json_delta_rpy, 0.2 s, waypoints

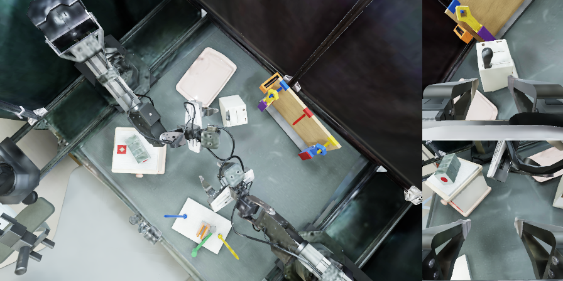R -20 -11 162, -3 82 -57, 96 -14 -25, 61. L 110 95 148, 76 -24 -61, -61 -58 -54, 42. Camera -29 -15 885, 11 10 -99, 69 -72 0

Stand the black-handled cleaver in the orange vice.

{"right": {"rotation": {"roll": 0.1, "pitch": 0.0, "yaw": 0.0}}, "left": {"position": {"x": 8.8, "y": -7.8, "z": 9.7}, "rotation": {"roll": -4.1, "pitch": -4.9, "yaw": 3.3}, "grip": 0.68}}
